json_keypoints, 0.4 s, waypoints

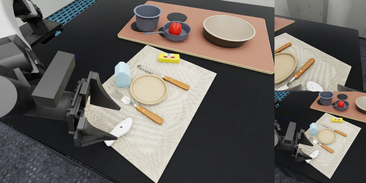R 591 -296 65, 88 36 -32, 39 -92 3, 74. Camera 702 -392 374, -25 53 -81, 92 40 -2
{"arm": {"points": [486.0, -339.2, 102.7, 573.3, -253.2, 63.0, 609.5, -339.8, 66.2]}}

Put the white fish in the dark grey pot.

{"arm": {"points": [491.8, -339.7, 65.5, 579.1, -255.0, 23.1, 613.6, -342.5, 23.5]}}
